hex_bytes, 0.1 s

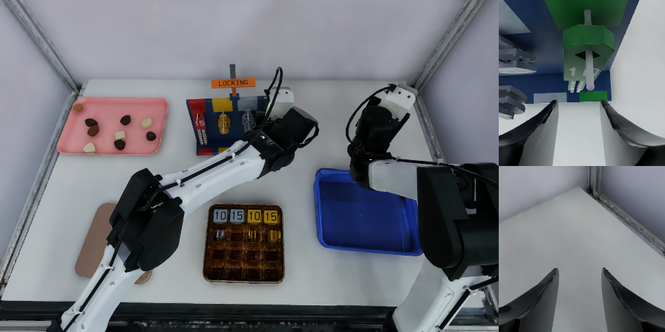R 351 598 488, 60 11 79, 80 0 -60, 37. L 48 637 459, -8 52 85, 100 8 4, 40. Camera 737, 0 87 49, 100 0 0

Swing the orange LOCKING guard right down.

80080080080080080095B86C7B675A8048388008DF
